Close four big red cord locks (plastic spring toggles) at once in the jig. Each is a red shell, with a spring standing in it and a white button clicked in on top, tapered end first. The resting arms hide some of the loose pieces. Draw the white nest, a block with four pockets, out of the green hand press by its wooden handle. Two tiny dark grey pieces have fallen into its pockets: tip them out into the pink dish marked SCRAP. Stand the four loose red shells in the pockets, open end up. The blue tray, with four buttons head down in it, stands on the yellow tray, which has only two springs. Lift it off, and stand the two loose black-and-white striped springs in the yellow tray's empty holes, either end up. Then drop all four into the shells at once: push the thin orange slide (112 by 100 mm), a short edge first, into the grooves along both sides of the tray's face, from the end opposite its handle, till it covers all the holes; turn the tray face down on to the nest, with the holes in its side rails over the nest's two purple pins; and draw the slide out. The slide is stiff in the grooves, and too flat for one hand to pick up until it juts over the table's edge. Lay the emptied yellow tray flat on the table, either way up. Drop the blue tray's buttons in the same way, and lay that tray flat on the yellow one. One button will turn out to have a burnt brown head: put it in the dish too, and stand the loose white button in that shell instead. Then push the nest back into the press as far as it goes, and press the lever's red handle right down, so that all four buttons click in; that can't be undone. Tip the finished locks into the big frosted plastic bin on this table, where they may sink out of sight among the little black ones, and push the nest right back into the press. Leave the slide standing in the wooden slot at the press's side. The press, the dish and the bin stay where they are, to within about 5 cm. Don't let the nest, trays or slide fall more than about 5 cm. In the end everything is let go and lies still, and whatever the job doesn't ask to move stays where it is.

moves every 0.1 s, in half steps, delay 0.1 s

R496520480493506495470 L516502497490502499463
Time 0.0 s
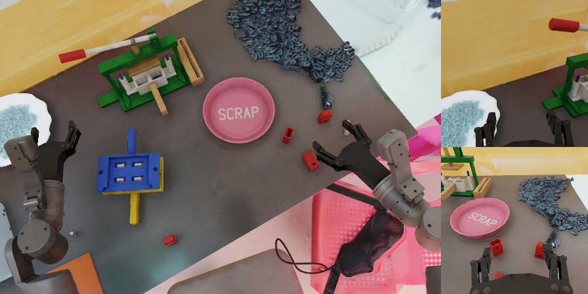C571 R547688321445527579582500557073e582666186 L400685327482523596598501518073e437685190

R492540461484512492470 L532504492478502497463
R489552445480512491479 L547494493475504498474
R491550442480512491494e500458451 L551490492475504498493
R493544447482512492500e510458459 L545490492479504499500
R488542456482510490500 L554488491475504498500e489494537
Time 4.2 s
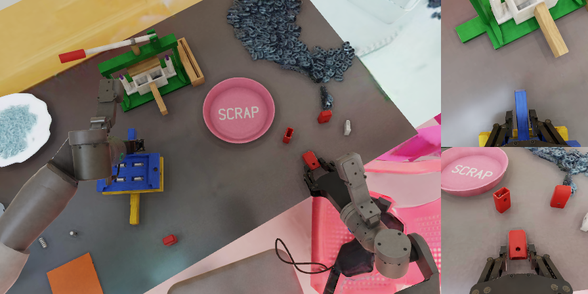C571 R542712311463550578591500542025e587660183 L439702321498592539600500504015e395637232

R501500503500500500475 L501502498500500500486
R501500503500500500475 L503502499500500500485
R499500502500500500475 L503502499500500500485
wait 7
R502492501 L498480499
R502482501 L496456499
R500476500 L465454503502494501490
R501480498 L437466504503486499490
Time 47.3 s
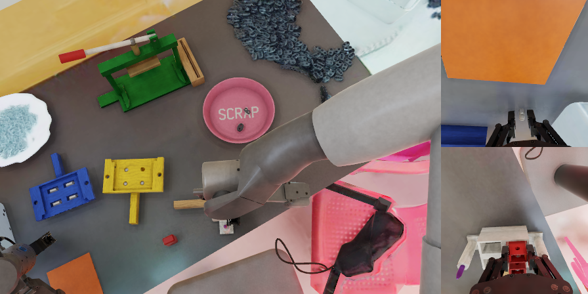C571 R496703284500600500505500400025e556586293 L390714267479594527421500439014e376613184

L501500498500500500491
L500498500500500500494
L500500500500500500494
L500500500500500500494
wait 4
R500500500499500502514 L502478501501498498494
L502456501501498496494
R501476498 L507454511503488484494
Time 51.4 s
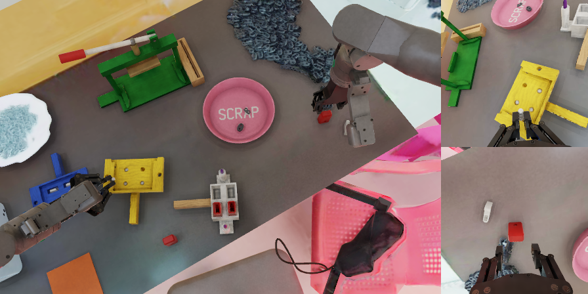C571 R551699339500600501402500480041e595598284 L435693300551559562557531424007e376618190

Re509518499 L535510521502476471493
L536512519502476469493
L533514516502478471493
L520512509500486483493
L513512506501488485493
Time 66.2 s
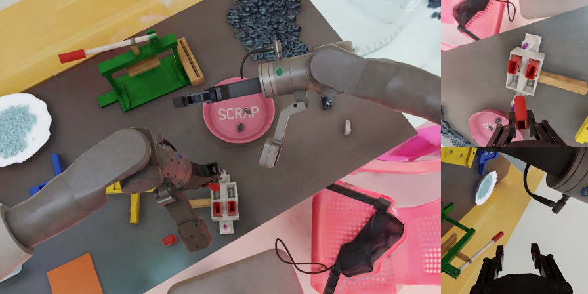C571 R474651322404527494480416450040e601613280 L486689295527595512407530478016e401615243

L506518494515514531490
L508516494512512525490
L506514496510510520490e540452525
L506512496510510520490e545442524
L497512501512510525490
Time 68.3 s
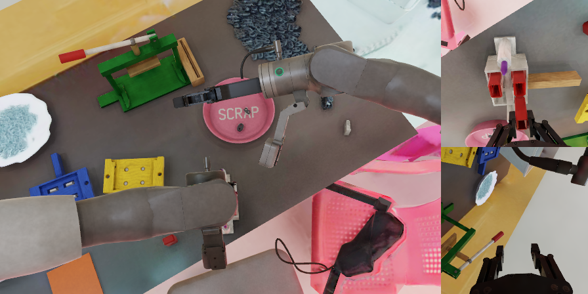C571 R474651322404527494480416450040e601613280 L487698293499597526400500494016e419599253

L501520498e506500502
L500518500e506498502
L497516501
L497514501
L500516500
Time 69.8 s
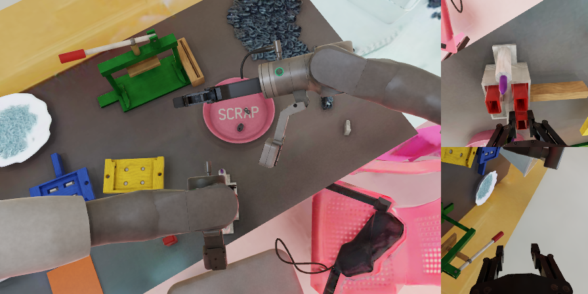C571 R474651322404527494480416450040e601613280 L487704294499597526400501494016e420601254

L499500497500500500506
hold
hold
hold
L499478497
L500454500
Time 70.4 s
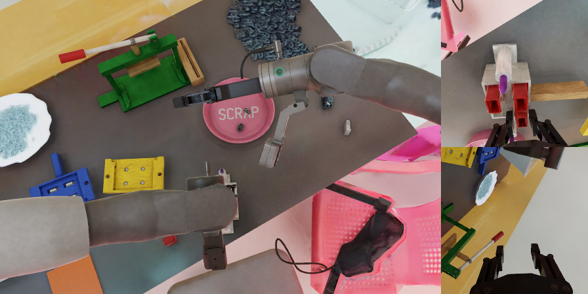C571 R474651322404527494480416450040e601613280 L487703293499597525400501494023e419600253

L477454488496492499518
L453468471491484497518
L453480471490484499513
L455488470491482497500e469474474
L451494460489480496500e466474471
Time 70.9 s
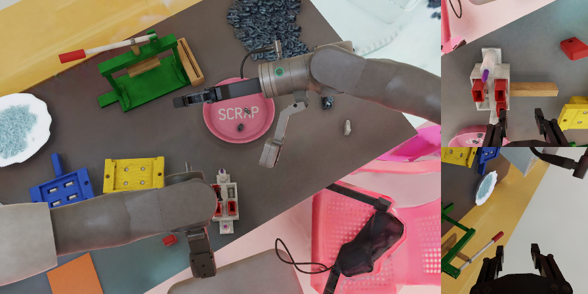C571 R474651322404527494480416450040e601613280 L479696286499598518402502482041e411595248

L443496457488480498500
L452502456488482498500
L462506457488482498500
L469508462488486498500e482486479
L474506470492488499500e489482483
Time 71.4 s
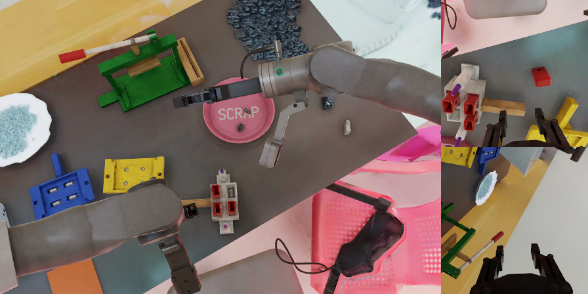C571 R474651322404527494480416450040e601613280 L468697275499600506406501467041e404593242

L477502481496492501500
L485502482496494499500
L489504483496494499500
L490504486496494499500
L492504487496496499500e500486494
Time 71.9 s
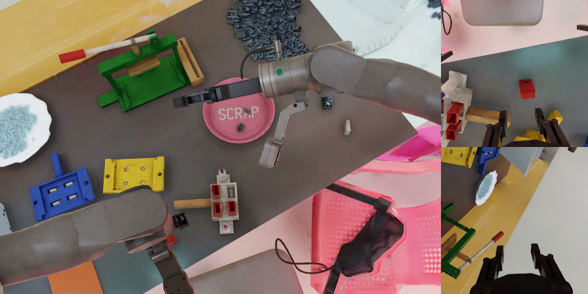C571 R474651322404527494480416450040e601613280 L464698271499600503408500461041e401591239

L492504487496496499500e502484494
L491502489498496499500
L493502489496496499500
L496500494
hold
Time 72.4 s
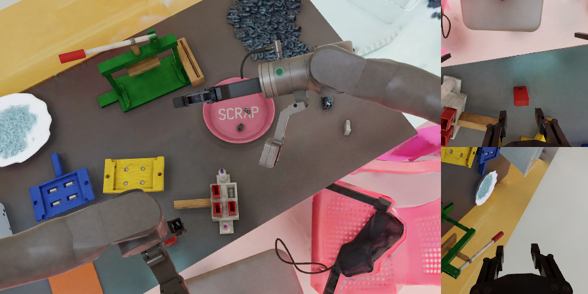C571 R474651322404527494480416450040e601613280 L462699268500600500409500458041e401590238

hold
hold
L498516499500502500500
L497530497
L498526495
L499522497
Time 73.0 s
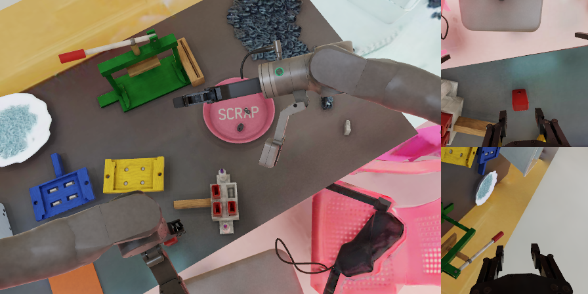C571 R474651322404527494480416450040e601613280 L462702268500600500409500459041e401591239

L500522500
L501522498
L502518501
L502516501e493522502
L500514500e491524501
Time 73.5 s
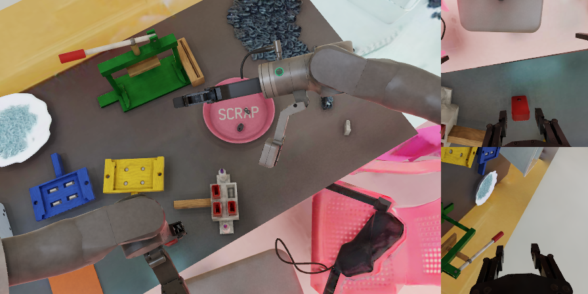C571 R474651322404527494480416450040e601613280 L461707268499600500409499459041e401595241

L503514499
L502514501
L502508501501502498460
L500504500500502500460
L500500500500500500471
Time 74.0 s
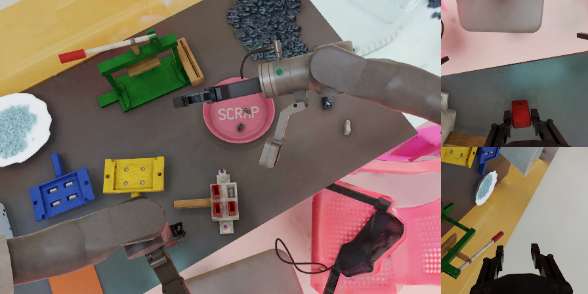C571 R474651322404527494480416450040e601613280 L462710268500600500408500460025e400597241

L500500500500500500475
L500500500500500500475
L500500500500500500475
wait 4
R520508490497498501492 L502480501
R541516478495496502492 L502458501499498497490
R558524474493496502494 L508456507496496486490
R563526471492496504500 L509468511493492477490
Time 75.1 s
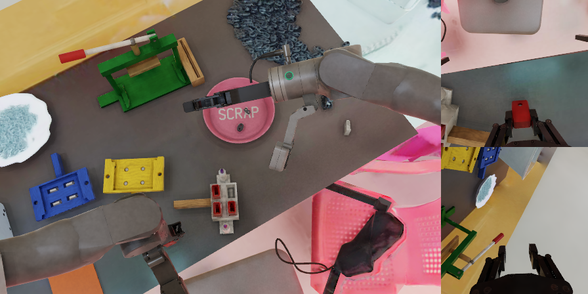C571 R481653319404525491482414451033e604613277 L462704267504600497409502459025e398596238

R557522475495496502500 L506480513493490478490
R557524475493496502500 L510480514493490478490
R560522472492494504500 L514478513491490476490
R557524475493496502500 L512480515493490478490
R557524477493496502500 L511482517493490478490
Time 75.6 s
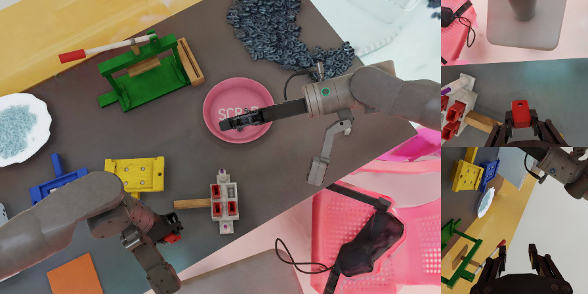C571 R494657313403522486487412455033e611614270 L465699270522597491414515451025e393597232

R560524472492496504500 L515480518492490474490
R555526475492496504500 L513480517491490476490
R538528471490494503500 L516478520490490475490
R525532464488492504500 L523474525488488468490
R514522477492494504500e501514496 L525472532488486466490e491536495
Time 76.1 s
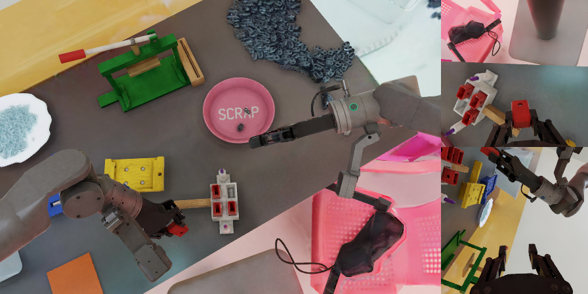C571 R506664304404516478494408461033e614615265 L470693274547587485425531441025e389602229

R506510494e501512496 L525472532486486466490
L527472533486486466490
L526474534486486468490
L529474533486486468490
L529474533486486466490
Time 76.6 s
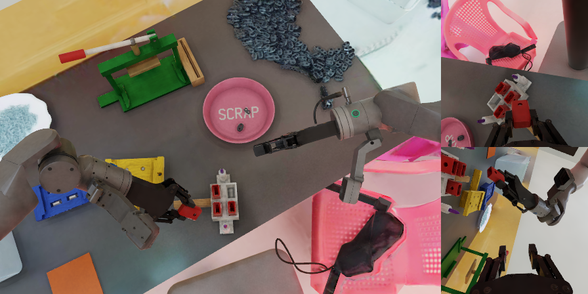C571 R507665304404515477494408462033e614616265 L476686281571568482442542430025e389609230

L530474536486486466490
L530474536486488468490
L531474534486488468490
L531474534486486466490e511548510
L531476534486486466490e514552509
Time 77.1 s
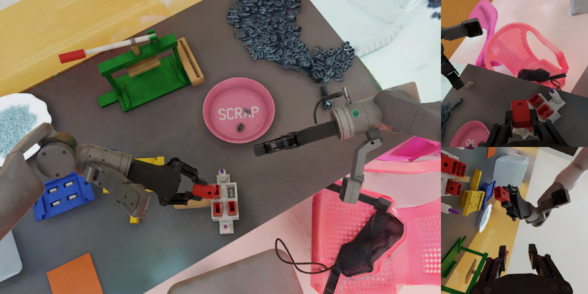C571 R507665304404515477494408462033e614616265 L484677290591538486468546418025e392618234

L531474534486488466490
L529474531488488468490
L526478528488488473490
L519486519490492480490
L514488515493494483490
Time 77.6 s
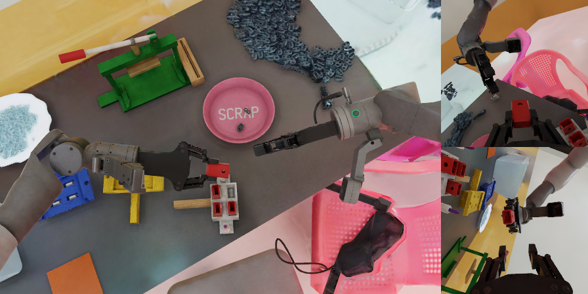C571 R507665304404515477494408462033e614616265 L491672297599514492487543411025e395628236

L512486515495494483490
L512488513494496485490
L511490510496496488490
L509490510495496490490
L506492506496496492490
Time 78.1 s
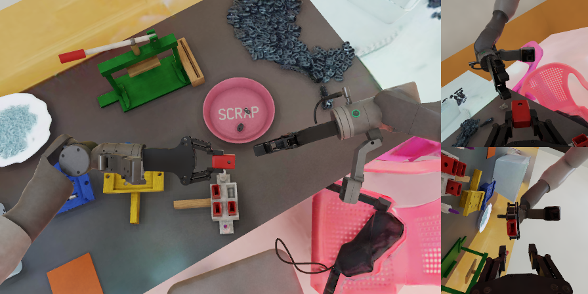C571 R507665304404515477494408462033e614616265 L493668300600500497497539408026e398632237

L507496505498498493490
L507494505498498493490
L506494506498498493490
L504494506498498493490
L503496503
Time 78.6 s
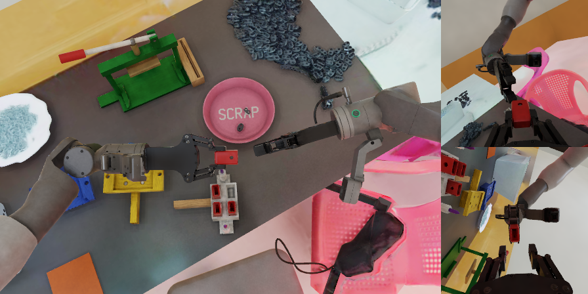C571 R507665304404515477494408462033e614616265 L495667302600494498501538407026e398634237

hold
hold
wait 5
R484506497
R471510492499500497500
R474506489
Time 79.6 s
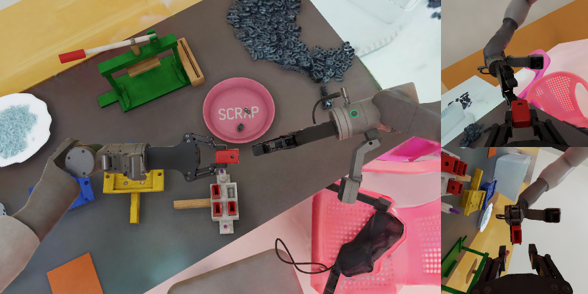C571 R505666303404516477493408462033e614616266 L495667302600494499501538407026e399635237

R478504490
R477504494
R475502491
R479502493
R483502494
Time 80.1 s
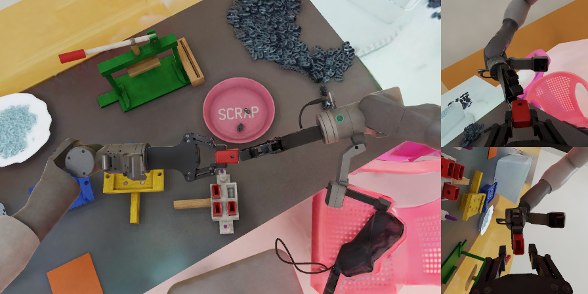C571 R500667302404517477493408462033e612617268 L495667302600494499501538407026e399635237

R483500494
R483500494
R483500494
R489500496499500502467
R495500496499500502467
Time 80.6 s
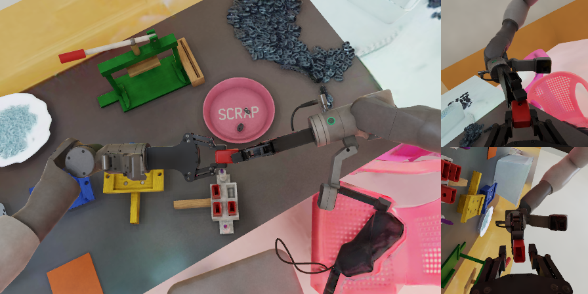C571 R497668301404516477493408462022e611618269 L495667302600494499501538407026e399635237

R497500497500500500479
R498502499500500500485
R498502499500500500485
R498502499500500500485
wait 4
L502500501500500500516
L502500501500500500516
L502500501500500500514
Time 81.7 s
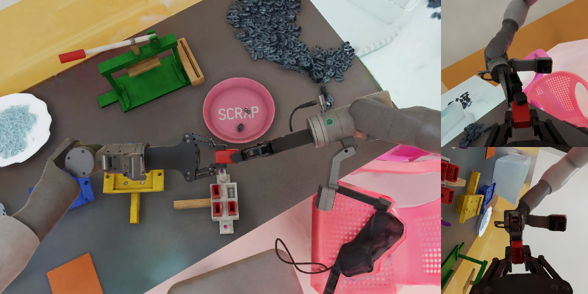C571 R496668301404516477494407463016e611618269 L495667302600494499501538407032e399635237

hold
hold
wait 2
L475502500
L449504499
L434508500503500510519
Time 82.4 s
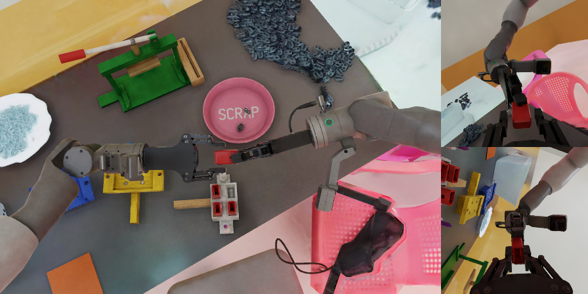C571 R496668301404516477494407463016e611618269 L491667302600494498500538407040e398634236

L437512497506504519519
R501504498499500491490 L440514490511508529513
R499510497498502482490 L440518483514510534500
R496512494497504473490 L436516476515512535500
R496516492497506467490 L435518473515512535500
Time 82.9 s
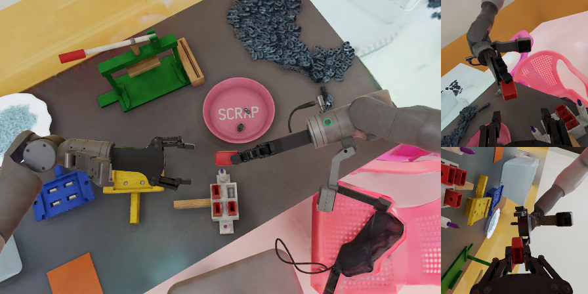C571 R496671301406527479481408465016e612617268 L475671298598519491483544412059e392627232

R496504492498502480490 L457510483509506522500
R496504492498502482490 L458510481506506519500
R498514493497504473490 L447520471510510527500
R496508492497502478490 L450516479509508522500
R496506494498502480490 L451514477510506520500
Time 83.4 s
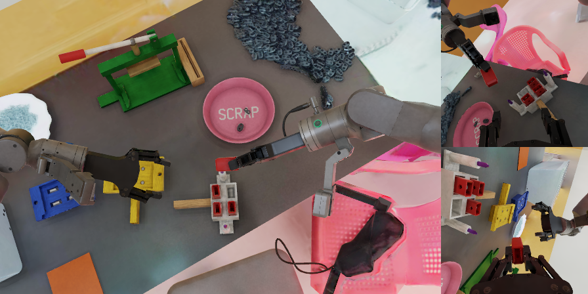C571 R496674299414546481460413470016e612615268 L463675292591540487467547418059e387619227

R496512492496504475490 L443522470510508527500
R495510490497502478490 L446518473509508522500e484462478
R495510490497502478490 L448516472509508522500e486462478
R496512492496502475490 L438524466510508527500
R494510492497502478490 L443518470509508524500
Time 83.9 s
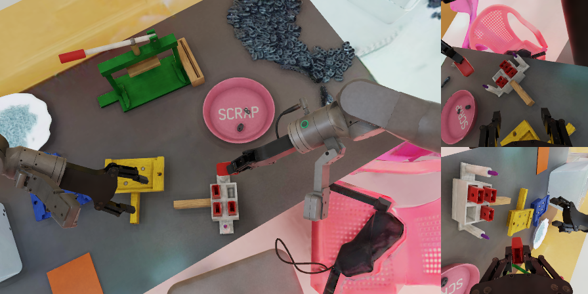C571 R496678298425563481441423475016e610613271 L449681285578560485451545425059e384612221

R494510494497502478490 L445518470509508522500
R496512492497504473490 L442522467510508525500
R496510494498504476490e480504521 L445522468509506522500e488474468
R496512492498502476490e477506524 L449520470509508522500e492472470
R495516490496502475490 L442524467510510527500
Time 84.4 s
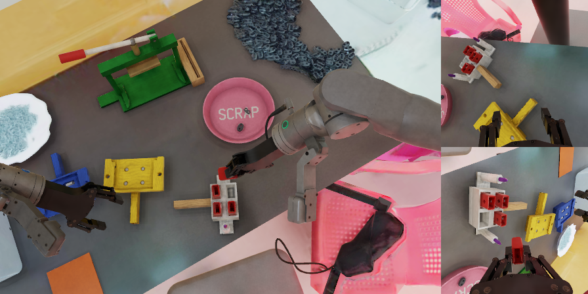C571 R495681296438577482426436480016e606612276 L436687278565575486439540432059e380608213

R494514492497502478490 L449520470509508522500
R495512496498504476490 L451520470509506522500
R497516497497504473490 L443526468510508527500
R497512497497502478490 L457520472507508522500
R499514497496504475490 L459520473509508522500
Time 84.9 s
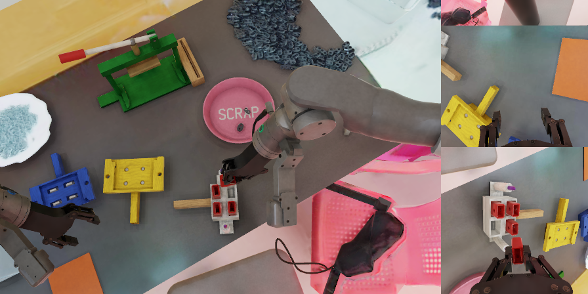C571 R495685294456588480413453484016e597611283 L422693271544589488426529440059e378606204

R499518497496506469490 L449528470512510527500e494494458
R496514499497504478490 L464518475508506520500e496492469
R496514499498502480490 L470518477508506520500
R501518498498504476490 L466520482511508523500
R497516497497504478490 L474520478508508520500
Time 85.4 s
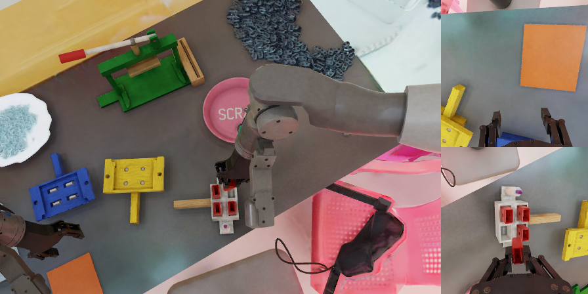C571 R495689293475594479404473490016e587609289 L411699265523597494416517448059e376606196

R498508499498502487490 L488510487503504510500
R500508500498502487490e466470512 L489512490503504510500
R500510500497502484490e457462513 L484514490506504515500
R501510504501502485490 L489514488506504515500
R502510505500502487490 L491512489504504512500
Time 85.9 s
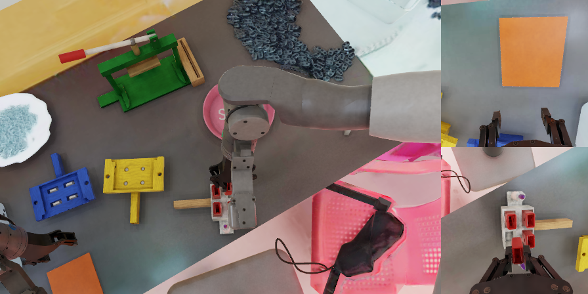C571 R495692292489597476401487493016e576604293 L406702262509600500412508453059e376607191

R502508501498502489490 L491512489503504510500
R499506502499502491490e466468505 L493510491502504507500
R500508500499502489490e461460503 L494510492502502507500
R504508506501500485490 L496510492502502507500
R502508505499502489490 L496510492502502507500
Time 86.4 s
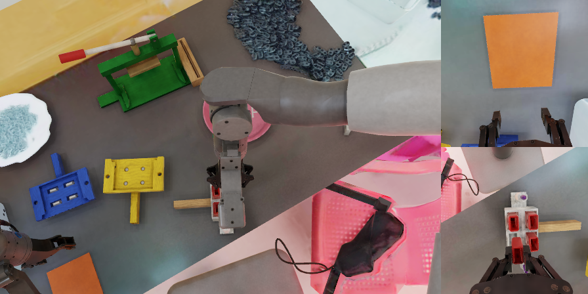C571 R495694292497597475400495494016e569599295 L404704261502600502411503455059e376608189

R501506503500502494490 L496508494502502507500
R502506501e479476499 L498506493
R501504498e482476498 L500504494
R502498505 L499504496
L499502497
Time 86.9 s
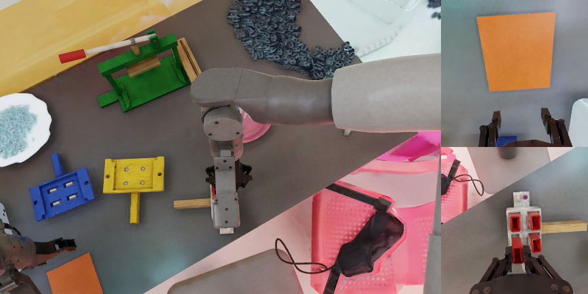C571 R495695292501597475400499495016e564596295 L403705261498600504410500456059e376608189

hold
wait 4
R501512503498500499490 L501518496500502500500
R502524505496498499490 L502536494
R501534503 L502544494
R500536500e478500503 L499542496
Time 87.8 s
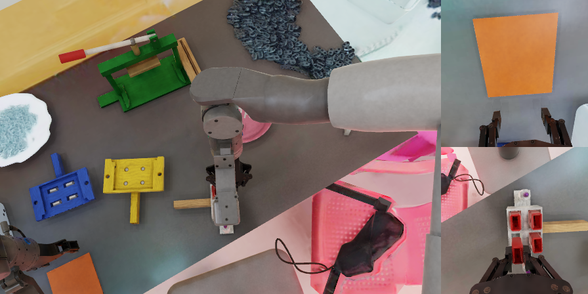C571 R495698293501596473400500494016e563597295 L403710260498600504410500457059e376609190

R501530498e478494501 L499530497
R504522501 L499520497
R502512501 L507510486500502500500
R502506501 L514504471500504500500
L524504455498508499500
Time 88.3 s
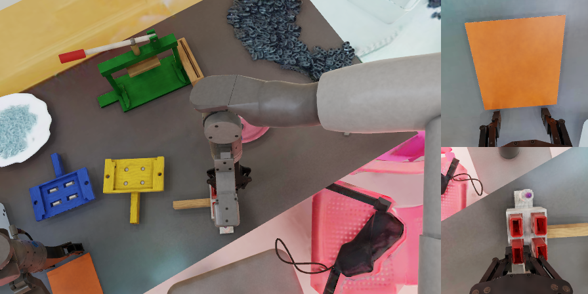C571 R495703293501596473400500494016e560597296 L404714258498600504409500458059e376610190

L527504452496508499500
Re494492500 L521504463496506499500
Re492490499 L517504470498506499500e501512473
R500500500 L500500500500500500500
L500500500500500500500
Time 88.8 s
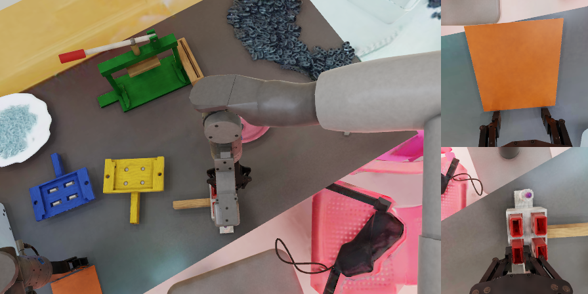C571 R495703293502596473400500494016e559596295 L408714252499600503408500462059e376612185

L492498506
L501500496
hold
hold
R500500500500500500514 L506504496499504497500
R500500500500500500508 L510506491499508497500
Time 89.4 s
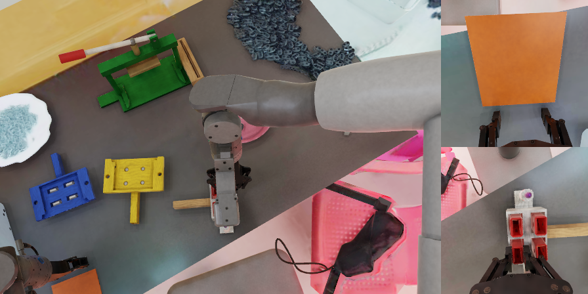C571 R495703293502596473400500494017e559596295 L407714253498600504407500463059e376612185

R500488500500500500506 L507504486
R500476500 L510504478
R500468500 L509504475
R500468500 L508504477
R499474502 L507504479
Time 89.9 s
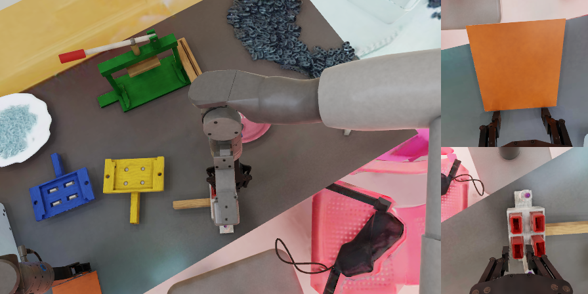C571 R495698293502596473400500494024e560594295 L408714250498600504406500465059e376613182

R499486502 L507504479
R498494499 L507504479
Re494488498 L507504481
Re494488498 L507504481
L507504479
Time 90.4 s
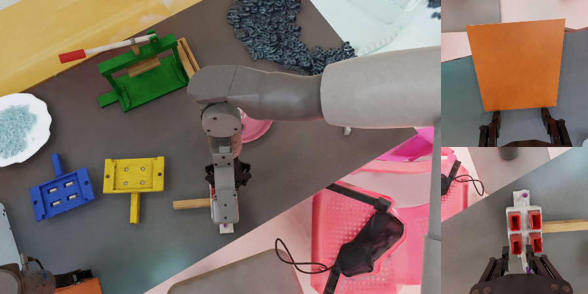C571 R495696293501596473400500495024e560592294 L410714247498600505406500465059e376613179

L507504479
L505504485
L503504491
L502504494
L502504494
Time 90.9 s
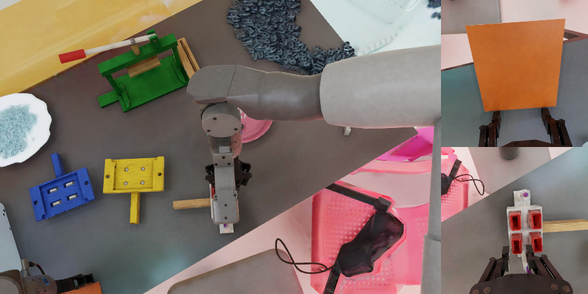C571 R495696293502596473400500494024e560591294 L410714245498600504406500465059e377613177

L502504494
L502504494
L502502494
L502502494
L502504494
L502504494
L502504494
L502504494
L502504494
L499482502499500497500
L499462510501498496500
L498466529521494495464
L505480534536492489464
L512490519536490483475
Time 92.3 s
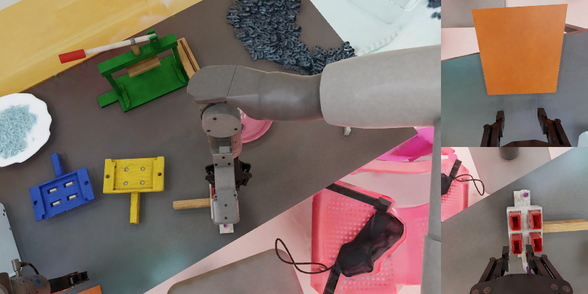C571 R495696293502596473400500494024e560591294 L411710248503599516407509463031e379614169

L512492513536490483493
L513492511536488483500
L517490506534488482500
L516490501533488480500
L515490499533486480500
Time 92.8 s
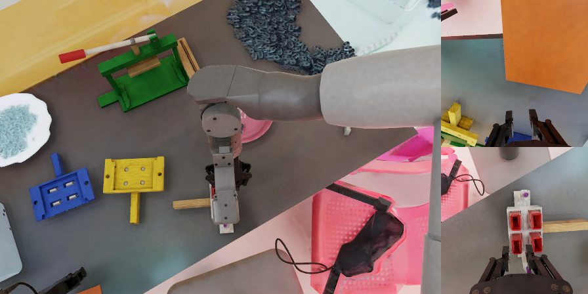C571 R495696293502596473400500494024e560591294 L414707251514588544413533462024e387616150

L513490492532484481500e535472453
L518488489531486479500e526460469
L518492479529486478500
L515492476528484480500
L515492469526482479500e509468493
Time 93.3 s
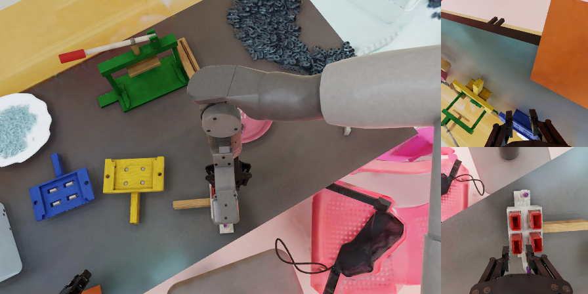C571 R495696293502596473400500494024e560591294 L420703250522565573428561467024e395611139

L516492467527482478500e492466510
L520498456525482477500
L518498453523482476500
L517496451523480476500e445492566
L515496450522478478500e408504625
